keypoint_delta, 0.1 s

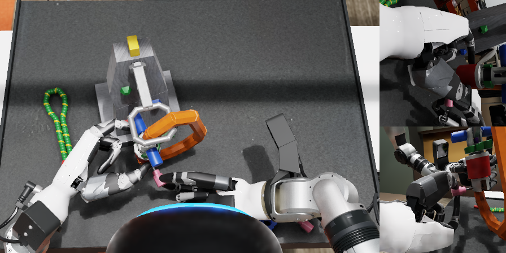R -21 758 262, -95 -25 21, -24 97 6, 12, tips 5 87 180, -5 117 177, -14 82 116, -32 84 115, -51 89 116. L -44 715 292, 98 -11 17, 18 18 -97, 36, tips -3 -72 184, -12 -126 180, -21 -81 116, -38 -83 114, -56 -87 113. Camera 861, 3 91 42, 100 -3 0

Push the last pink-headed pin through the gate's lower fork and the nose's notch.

R499500502497513501503490499t500500500i500500500m500500500 L500500500493493535507506465t500501500i500501500
